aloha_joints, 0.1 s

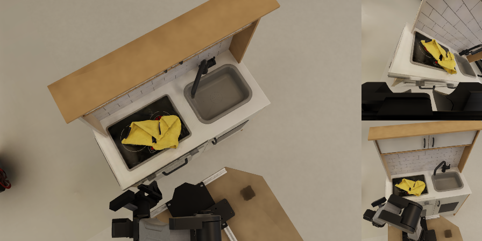R joints 61 91 33 -22 55 42, 207 120 15, 77 -32 -56, 0 -87 50, 60. Camera 131 33 1182, 20 -12 -97, -51 -86 0
[1.069, 1.596, 0.570, -0.381, 0.969, 0.736, 0.81]

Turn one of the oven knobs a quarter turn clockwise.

[1.071, 1.606, 0.561, -0.377, 0.972, 0.739, 0.81]
